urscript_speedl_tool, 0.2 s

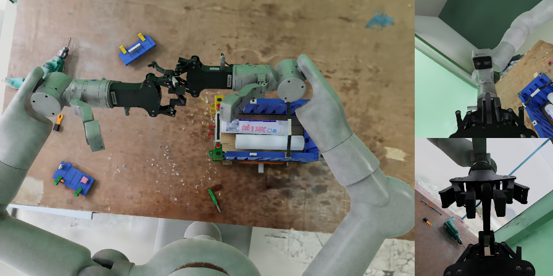R -81 700 218, -100 4 3, 0 -74 67, 7. L -58 650 161, 100 -4 -4, 1 74 -67, 19. Camera 1150, 0 99 12, 100 0 0

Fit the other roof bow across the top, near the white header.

speedl(in_tool([0.000, 0.000, 0.000, 0.00, 0.00, 0.00]), a=5) # right
rq_move(255) # right
speedl(in_tool([0.002, 0.000, 0.001, 0.00, 0.00, 0.00]), a=5) # left
rq_move(177) # left
